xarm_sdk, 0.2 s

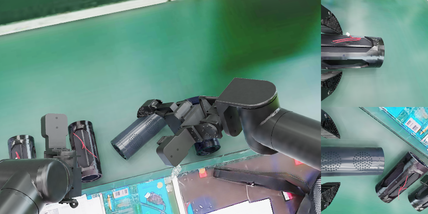R 520 -65 47, 37 51 -77, 72 37 59, 81. L 496 256 31, 39 51 -77, -2 -83 -56, 68. Camera 156 15 976, 40 -12 -91, -28 -96 0
right.set_servo_cartesian([520.2, -64.9, 47.2, 142.7, -13.3, 127.6])
right.set_gripper_position(654)
left.set_servo_cartesian([495.9, 256.4, 31.3, -143.9, -18.4, -14.6])
left.set_gripper_position(552)

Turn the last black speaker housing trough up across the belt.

right.set_servo_cartesian([527.2, -54.7, 32.8, 143.0, -13.1, 127.5])
right.set_gripper_position(653)
left.set_servo_cartesian([495.0, 257.4, 31.4, -143.8, -18.4, -14.5])
left.set_gripper_position(656)
